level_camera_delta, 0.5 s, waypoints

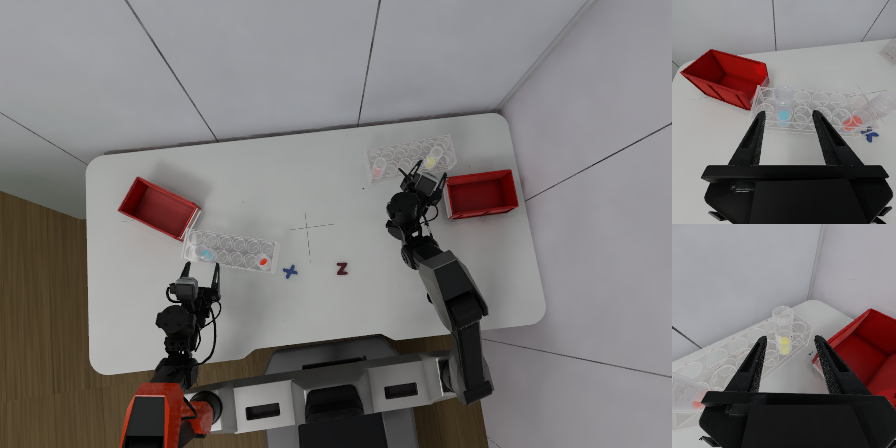R 262 1140 335, 47 21 85, 88 -2 -48, 60. L -291 1131 91, 5 35 93, 100 0 -5, 60. Camera 1245, 2 98 17, 100 -2 0

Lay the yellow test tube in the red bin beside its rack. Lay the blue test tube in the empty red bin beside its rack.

R513506544500500500499 L497515540501499501499
